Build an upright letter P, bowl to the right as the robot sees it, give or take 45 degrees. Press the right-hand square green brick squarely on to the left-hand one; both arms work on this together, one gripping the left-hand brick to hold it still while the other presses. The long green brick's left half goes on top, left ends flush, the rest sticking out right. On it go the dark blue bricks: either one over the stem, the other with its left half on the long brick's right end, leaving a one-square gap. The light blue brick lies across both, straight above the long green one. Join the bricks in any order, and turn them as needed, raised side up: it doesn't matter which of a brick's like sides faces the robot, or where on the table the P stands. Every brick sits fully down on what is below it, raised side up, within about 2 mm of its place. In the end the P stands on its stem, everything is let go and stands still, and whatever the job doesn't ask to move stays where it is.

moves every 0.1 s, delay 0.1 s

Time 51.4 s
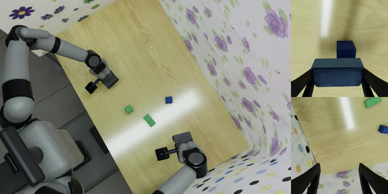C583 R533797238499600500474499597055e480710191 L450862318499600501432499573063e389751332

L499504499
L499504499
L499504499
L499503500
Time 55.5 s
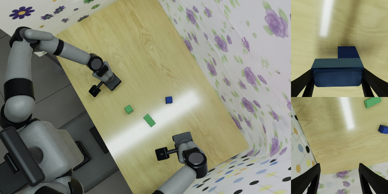C583 R533797238499600500474499597055e480710191 L455864315499600500427499568063e392755332

L536492487500488500490
L534494487500488500490
L532497486500487501490
L531498485499485502490
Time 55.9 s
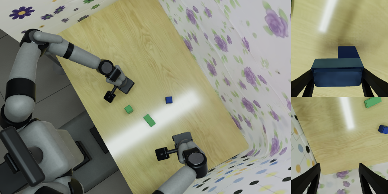C583 R533797238499600500474499597055e480710191 L470861310501600501416500555063e399759331

L528497487499488501490
L528497487499488501490
L530498487499485501490
L527498487499488501490
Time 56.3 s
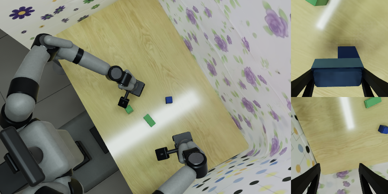C583 R533797238499600500474499597055e480710191 L483860305501600501407500537063e407765328

L527497485499489501490
L529498486499486502490
L528497486499488501490
L528497483498489501490
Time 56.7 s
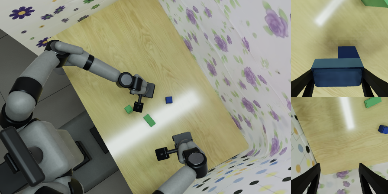C583 R533797238499600500474499597055e480710191 L495859301501600501402501519063e416770324

L530499484498488501490
L532498484498487501490
L529497483499490501490
L524497485499493501490
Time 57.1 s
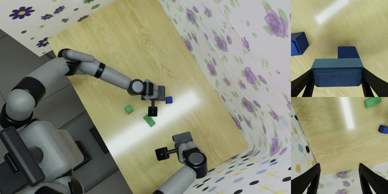C583 R533797238499600500474499597055e480710191 L506859297501600500400501503063e424774318

L520498489499495501490
L515498493499496501490
L512498494500497501490
L509498495500497501490
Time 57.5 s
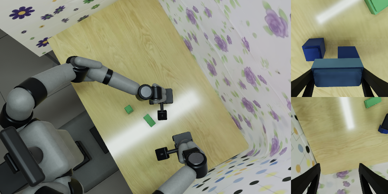C583 R533797238499600500474499597055e480710191 L515859292501600499400501495063e432776311

L507498496
L504499498499498501490
L501502500
L499504500
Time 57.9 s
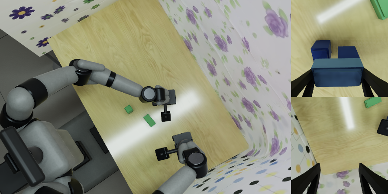C583 R533797238499600500474499597055e480710191 L518858291501600499400501492063e434776308

L499505500
L500504500
L501504500
L501501500
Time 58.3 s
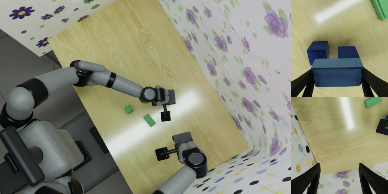C583 R533797238499600500474499597055e480710191 L518861291500600500400500491063e435777307

hold
L502498500
L502499501
L502498500
hold
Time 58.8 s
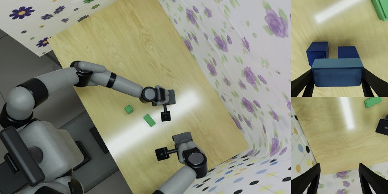C583 R533797238499600500474499597055e480710191 L518861291500600499400500491063e435778307

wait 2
L501502500
L501504500500499500490
L501505500
L500505499
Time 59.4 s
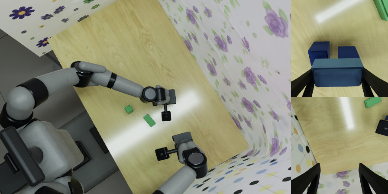C583 R533797238499600500474499597055e480710191 L518862291500600499400500490063e435778307

L500505499
L499504499
L499503499
L499503500
